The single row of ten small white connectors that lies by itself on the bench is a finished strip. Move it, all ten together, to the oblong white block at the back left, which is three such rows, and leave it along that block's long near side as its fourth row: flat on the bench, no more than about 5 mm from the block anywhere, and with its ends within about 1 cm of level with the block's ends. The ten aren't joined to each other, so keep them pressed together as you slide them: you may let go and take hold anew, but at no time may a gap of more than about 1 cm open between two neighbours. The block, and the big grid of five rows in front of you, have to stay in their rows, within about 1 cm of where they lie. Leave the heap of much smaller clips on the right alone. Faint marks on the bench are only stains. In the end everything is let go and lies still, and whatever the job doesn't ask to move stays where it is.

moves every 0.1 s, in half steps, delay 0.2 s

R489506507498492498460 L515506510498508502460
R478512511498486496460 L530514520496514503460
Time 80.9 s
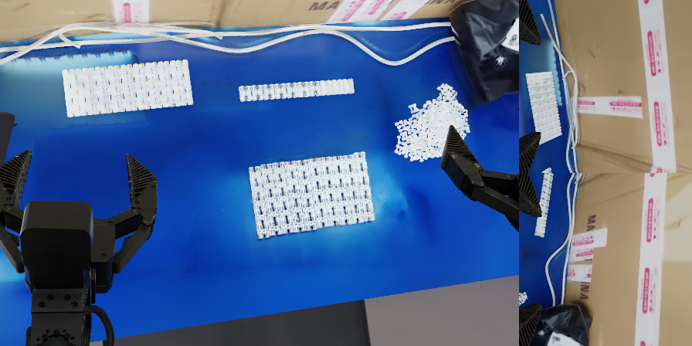C577 R601666292476557578596502528095e633596163 L487666278499557582600504499095e495598145

R465518522499478492460e566526554 L546520532495524505460e423530535
R457526521495470489460e578530570 L556526537493530507460e408536547
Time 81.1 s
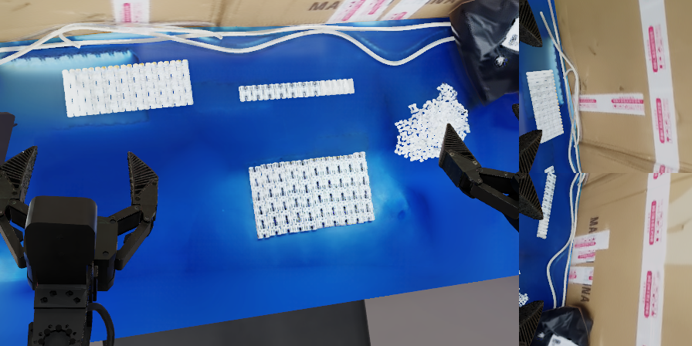C577 R599667293474558577595501532073e636597166 L489668279502558581600505494077e491599147

R470514518499476494460 L539516527495522505460
R471514521499478494460 L541514527497520506460
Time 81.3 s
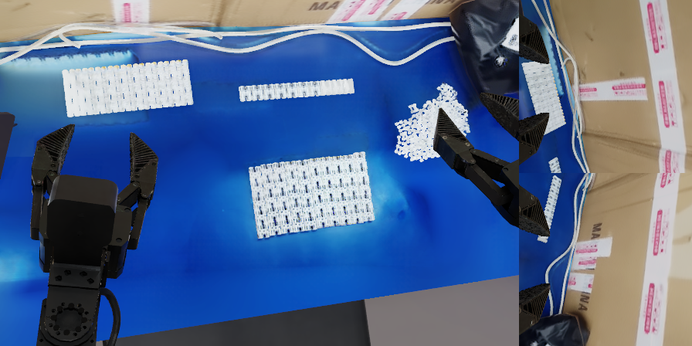C577 R595671294468561572591498541048e641600171 L495671282509561579598507484050e485603150

R464528518495472489466 L551528528493528507463
R474514519499478492480 L541518525495522505477
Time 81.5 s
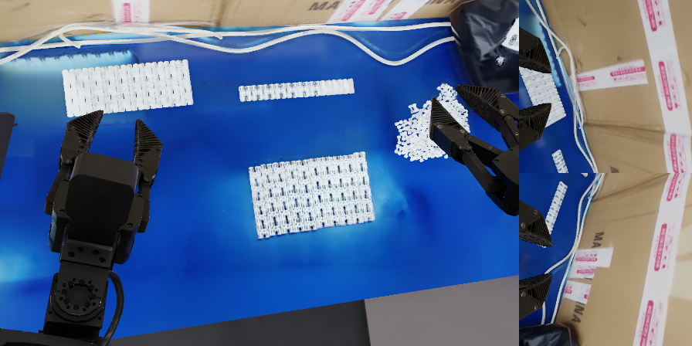C577 R592673295464563569588497548020e646602177 L499673285512562577597509477023e479606155

R474516517499478494494 L539518527495522505491
R466530514497470490500 L553530525491530507500
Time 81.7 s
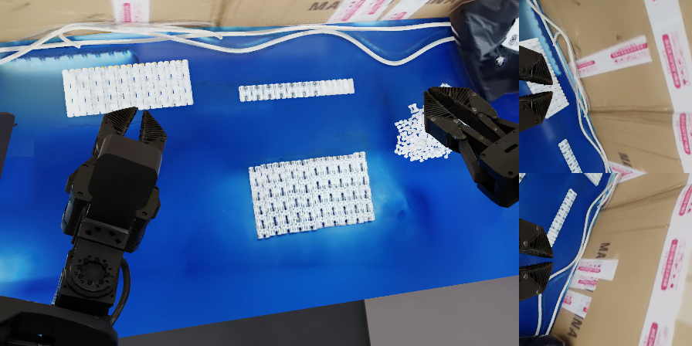C577 R588675297459565564582495557000e649605183 L504676288519565574594510467000e475609161

R478518515499478492500 L534516522497522506500
R480516516499478492500 L536516520497522506500
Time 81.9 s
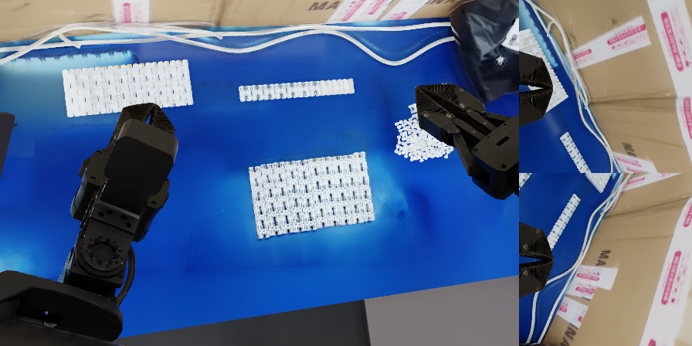C577 R585678298456567559576493565000e652607188 L509678290525567570590511458000e472612166

R472530511495470489500 L548532518491530509500
R472534515495464487500 L551532524491536509500
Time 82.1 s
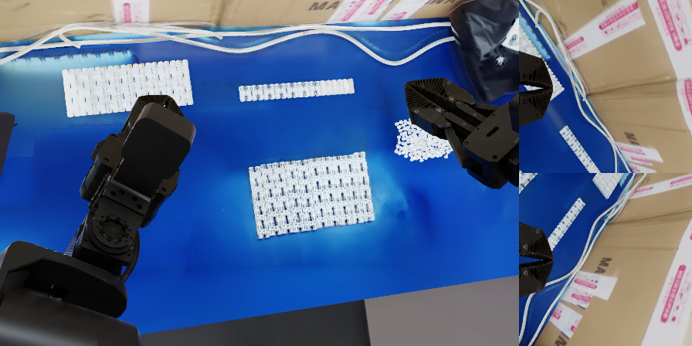C577 R583680299452569554570492571000e654608195 L513681291529569566585512449000e469614172

R476530517497464488500 L547530526493536509500
R482530516497466488500 L541532523493536511500
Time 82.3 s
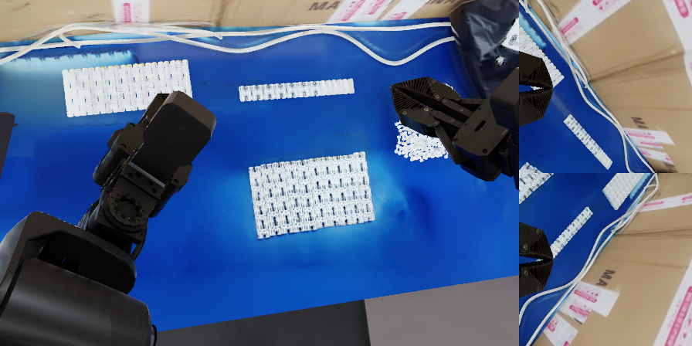C577 R580683299449572548562492578000e656609201 L518684293534572561580512441000e466616178

R484532514495466487500 L542532519493536511500
R488532515497464488500 L536532518493536511500
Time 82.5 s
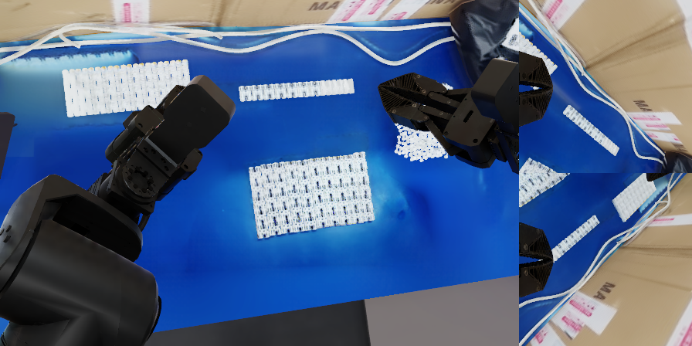C577 R578687300447575540551491585000e658610209 L522687294539575553571512430000e463618187

R492530515497464488500 L535534514493536509500
R499532512495466487500 L528532516493534511500
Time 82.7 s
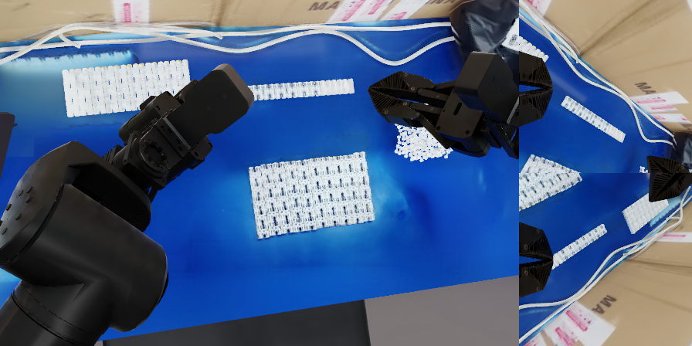C577 R576690300445577532539491591000e660610216 L527691295543578545561512421000e461619196

R500528514497466488500 L525532513493534511500
R506528515497466488500 L521528513493534509500
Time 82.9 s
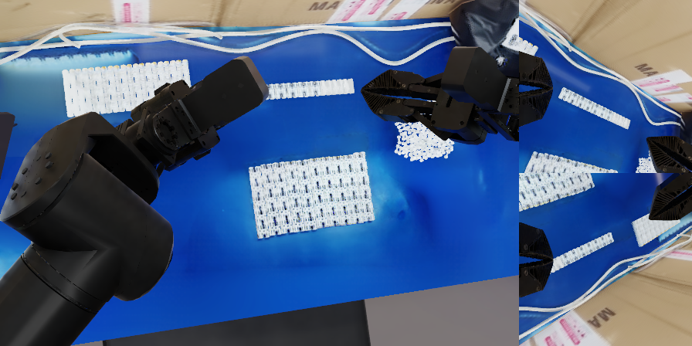C577 R576695300445581520524491597000e660610225 L531695297546581535547511412000e460619206

R508528515497466488500 L515530510491534511500
R514530516497466488500 L511530511493536511500
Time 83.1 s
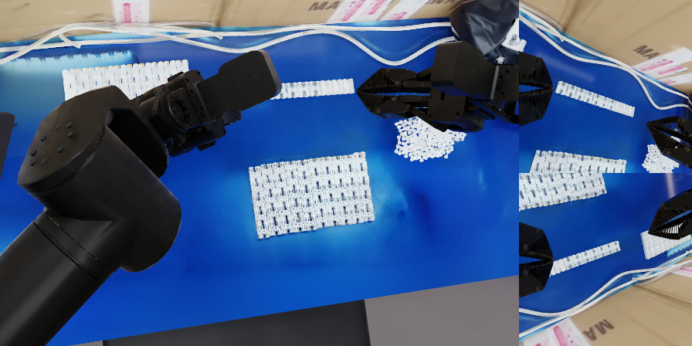C577 R576698301447584512511492599000e659610231 L533698297547584526535509407000e459618213

R514528516495466487500 L513528512493536509500
R518526518495468487500 L505526511493532511500
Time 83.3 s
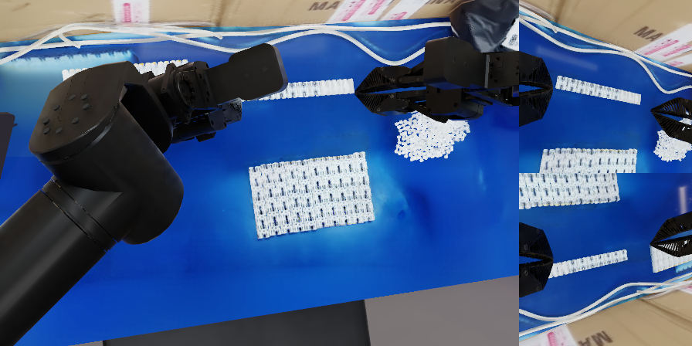C577 R577701301449586504497494600000e658609237 L535701297548586517522507403000e460618220

R514518518499472490500 L501520510493528509500
R512514516499480492500 L501514510495522505500
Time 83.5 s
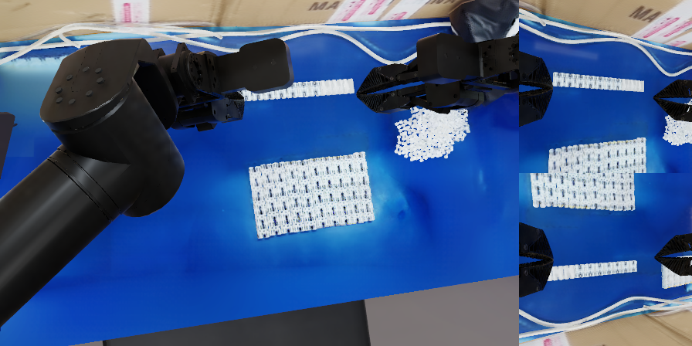C577 R579704302453588497486496599000e657609242 L535704298546588509510505401000e461617226

R511512511499484494500 L497512510497516506500
R509510509498486496500 L498510504497514506500
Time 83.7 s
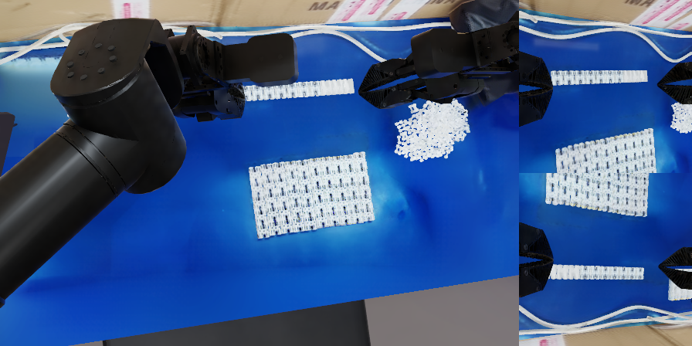C577 R580705303455589494480497598000e656609245 L535705299545589505504504400000e462616229

R509508507498488496500 L500510504498512504500
R509508507498488496500 L498510504496512503500
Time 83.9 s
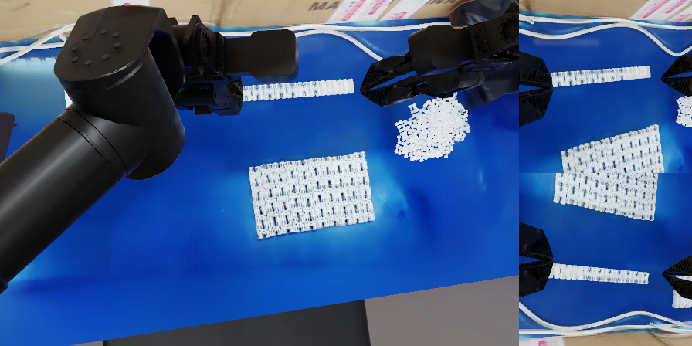C577 R581706304457590491475498597000e655609247 L535706299544590502499503400000e463616232

R509510507498486496500 L498510504496514503500
R507508507498490496500 L497506506498510504500
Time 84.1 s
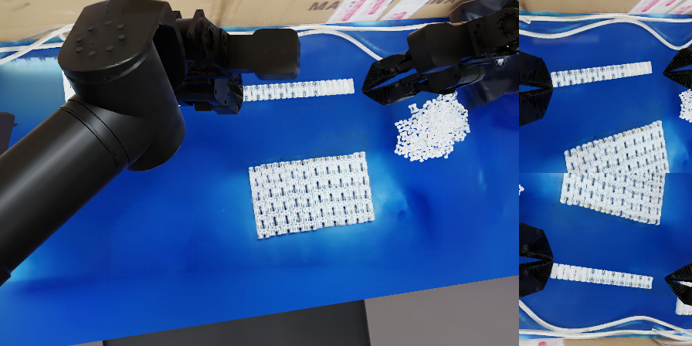C577 R583707304459590488469499595000e653609249 L535707299543590498493500400000e464615235

R502502504 L498504502
hold
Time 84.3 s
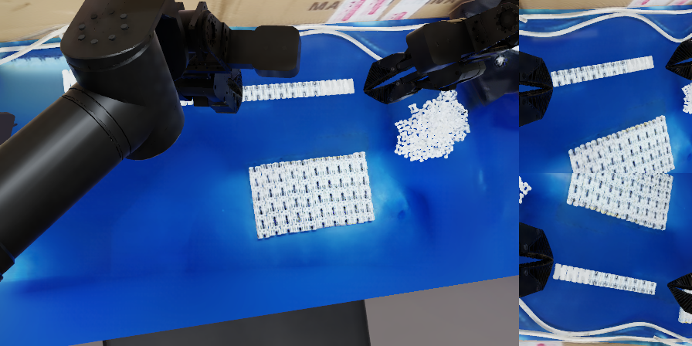C577 R584708305461591486467500594000e653609250 L535708300542591496491500400000e464615236

hold
hold
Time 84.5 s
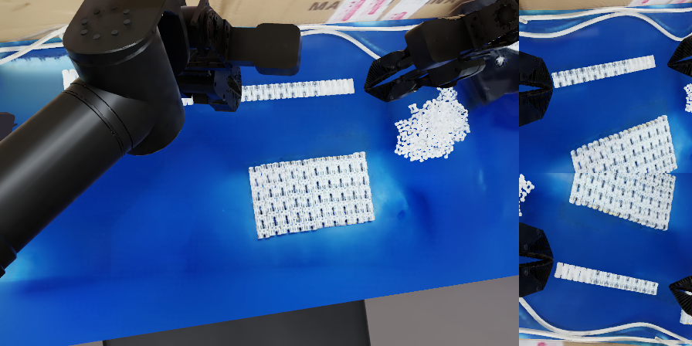C577 R583708305461591486467500594000e652609251 L535708299542591496490500400000e465615236

hold
R498506502 L498508500
R496514503 L496514500
R498516502 L496516500
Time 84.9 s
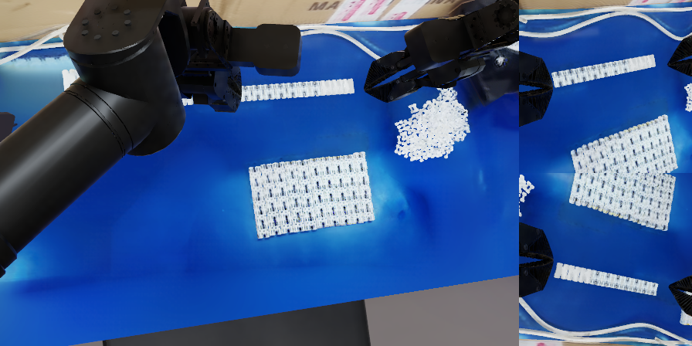C577 R583709305461591486466500594000e652609251 L535709299541591495490499400000e465615236

R498516502 L500516500
R502514502 L500514500
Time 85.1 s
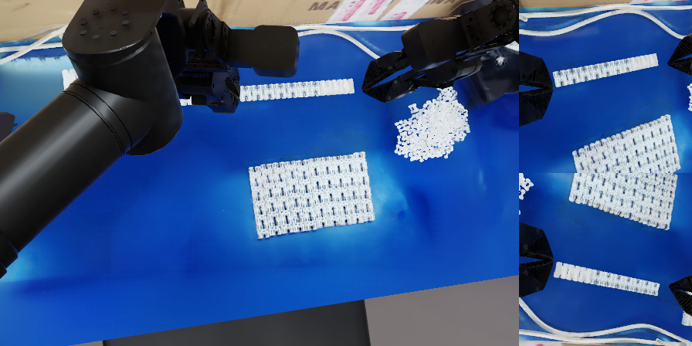C577 R583710305461591486466500594000e651609251 L534710300541591495490500400000e465615236

R502510500 L498512500
R504506502 L496508500
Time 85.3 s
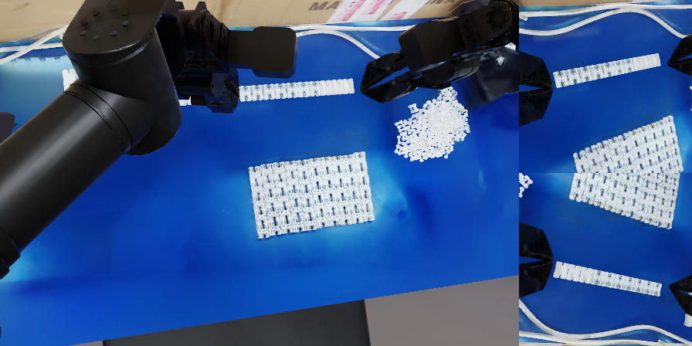C577 R583711305461591486466500594000e650610251 L534711300541591495490499400000e466615237

R502506502 L498506500
R502504502 L498506500
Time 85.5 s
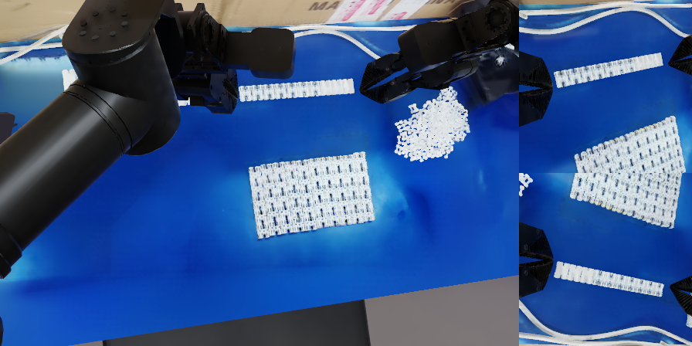C577 R583712305461591486466500594000e650610252 L534712300541591495490499400000e466615237

R502504500 L496506500
R506506503 L496506500
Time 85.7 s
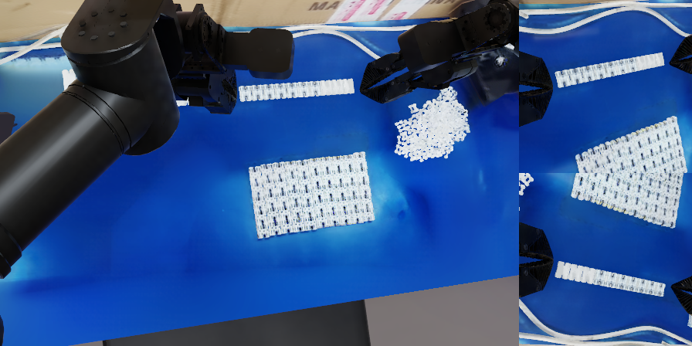C577 R583713305461591486466500594000e650610252 L534713300541591495490500400000e466615237

R506506503 L494506499
R508508501 L494506499
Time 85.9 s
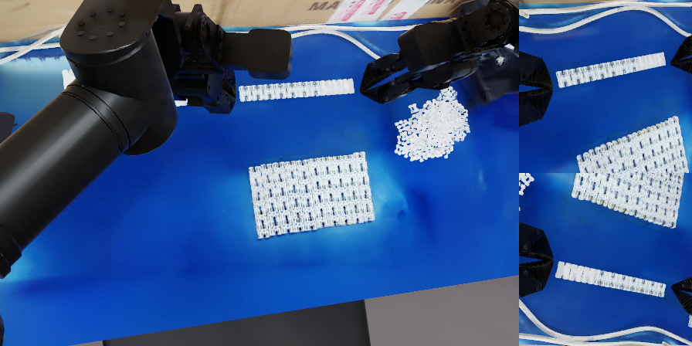C577 R583713306461591486466500594000e650610252 L533713300541591495490500401000e466615237

R510508501 L494506499
R510508501 L496504500
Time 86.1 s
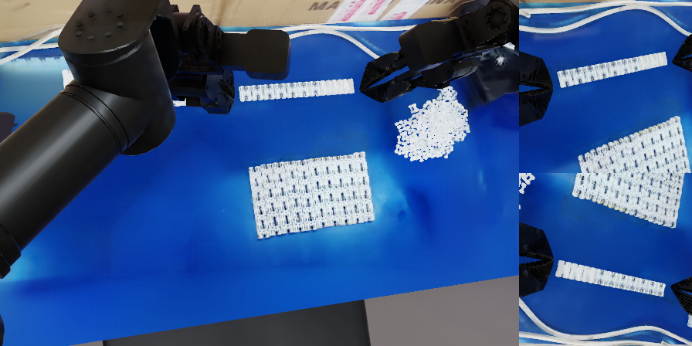C577 R583713306460591486466500594000e649610252 L533713300541591495490500401000e466615237

R508508501 L496504500
R508508499 L496504500
